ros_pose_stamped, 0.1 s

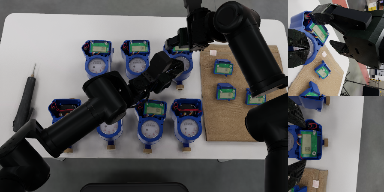R 619 -163 118, 30 3 -95, 10 -99 0, 76. L 551 -155 114, 60 -66 -46, -74 -67 0, 0. Camera 152 0 943, 32 -3 -95, 1 -100 3
right_pose: {position: {x: 0.6186, y: -0.1627, z: 0.1179}, orientation: {x: -0.987, y: -0.051, z: -0.155, w: 0.008}}
right_gripper: {position: 0.0756}
left_pose: {position: {x: 0.5514, y: -0.1554, z: 0.1135}, orientation: {x: 0.780, y: -0.346, z: 0.478, w: 0.209}}
left_gripper: {position: 0.0000}

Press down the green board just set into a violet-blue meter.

right_pose: {position: {x: 0.6222, y: -0.1629, z: 0.1234}, orientation: {x: -0.986, y: -0.046, z: -0.158, w: 0.010}}
right_gripper: {position: 0.0521}
left_pose: {position: {x: 0.5497, y: -0.1537, z: 0.1087}, orientation: {x: 0.784, y: -0.346, z: 0.472, w: 0.208}}
